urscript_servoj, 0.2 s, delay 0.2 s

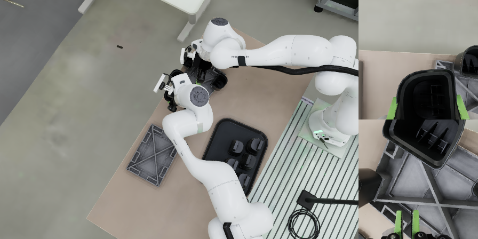R joints 5 25 5 -96 32 119 -29, 648 -198 89, -7 49 -87, 35 -80 -48, 12. L joints -26 40 -16 -62 23 123 -52, 701 -56 180, 39 -10 -92, 10 -98 15, 62. Camera 465 289 1528, 11 -19 -97, -86 -51 0
servoj([0.0802, 0.4418, 0.0838, -1.6678, 0.5552, 2.0799, -0.4977]) # right
rq_move(219) # right
servoj([-0.4586, 0.6935, -0.2787, -1.0838, 0.3937, 2.1421, -0.9027]) # left
rq_move(75) # left

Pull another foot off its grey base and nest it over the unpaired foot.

servoj([0.0513, 0.1682, 0.1965, -2.0065, 0.9164, 2.3376, -0.9153]) # right
rq_move(55) # right
servoj([-0.1963, 0.4668, -0.3849, -1.3618, -0.0103, 2.1108, -1.0100]) # left
rq_move(192) # left
